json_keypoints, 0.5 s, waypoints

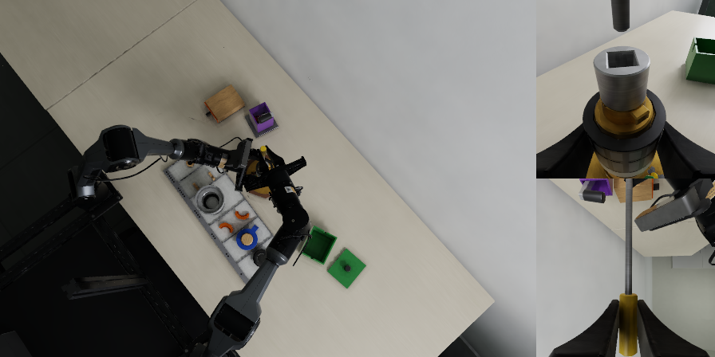R 447 25 308, 22 91 -35, -97 23 0, 15. L 450 26 91, 61 -69 -39, -75 -66 1, 51. Camera 278 -204 1387, 12 16 -98, 79 -61 0
{"right": {"points": [420.6, -84.4, 350.0, 463.7, 21.0, 308.1, 429.8, 29.1, 308.1]}, "left": {"points": [377.5, 109.5, 137.6, 423.5, 2.7, 91.2, 477.1, 49.7, 90.9]}}

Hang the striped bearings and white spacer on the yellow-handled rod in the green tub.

{"right": {"points": [420.5, -85.6, 348.3, 456.4, 22.0, 307.8, 437.0, 26.6, 307.8]}, "left": {"points": [376.5, 109.8, 245.3, 426.3, 5.5, 200.0, 473.6, 47.3, 199.9]}}
